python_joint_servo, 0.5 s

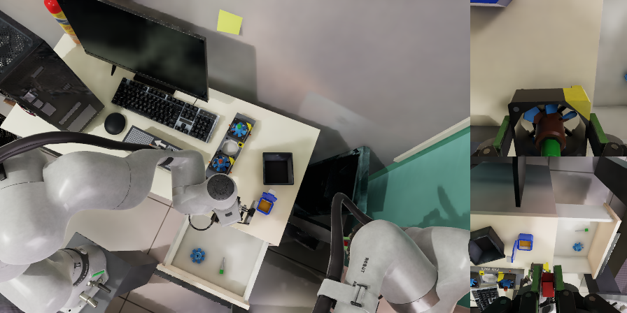R joints -12 -13 -5 -127 14 105 60, 439 -376 326, -7 28 -96, -98 -19 2, 12. L joints -5 25 -31 -131 26 150 30, 408 -21 40, 0 1 -100, -100 -9 0, 73. Camera 294 -122 1147, 26 13 -96, 47 -88 1
right.servo_j([-0.206, -0.229, -0.086, -2.212, 0.236, 1.830, 1.056])
right.gripper.move(0.012)
left.servo_j([-0.095, 0.429, -0.537, -2.291, 0.455, 2.619, 0.522])
left.gripper.move(0.073)

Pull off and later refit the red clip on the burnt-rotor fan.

right.servo_j([-0.233, -0.267, -0.055, -2.253, 0.232, 1.859, 1.064])
right.gripper.move(0.000)
left.servo_j([-0.115, 0.469, -0.518, -2.263, 0.476, 2.628, 0.505])
left.gripper.move(0.033)
